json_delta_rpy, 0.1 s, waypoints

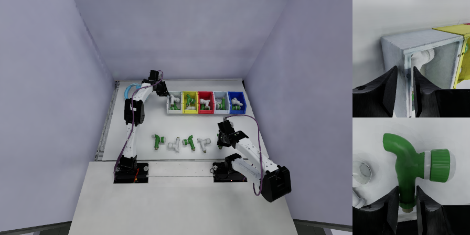R 152 -269 53, 42 -8 -91, -19 -98 0, 23. L 550 93 80, 45 -50 -74, -3 -84 54, 22. Camera -197 32 965, 52 -1 -86, -1 -100 0

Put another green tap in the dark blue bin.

{"right": {"position": {"x": 32.1, "y": -12.8, "z": 30.2}, "rotation": {"roll": 0.3, "pitch": -0.4, "yaw": 2.6}, "grip": 0.10}, "left": {"position": {"x": 0.7, "y": 2.4, "z": -2.2}, "rotation": {"roll": -0.1, "pitch": -0.4, "yaw": 0.1}, "grip": 0.03}}
